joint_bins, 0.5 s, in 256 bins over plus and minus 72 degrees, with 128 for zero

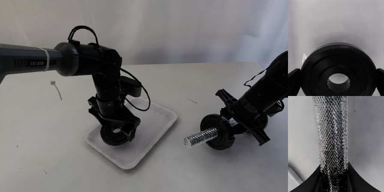R joints -4 108 -59 33 43 35, 358 -254 56, 18 29 -94, -85 -44 -30, 25. L joints -40 122 -95 0 61 -3, 370 48 60, 8 -5 -100, -59 -81 0, 95. Camera -10 -43 462, 79 2 -61, 0 -100 -4

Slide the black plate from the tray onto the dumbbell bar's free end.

128 128 128 128 128 128 0 119 106 163 129 85 127 138
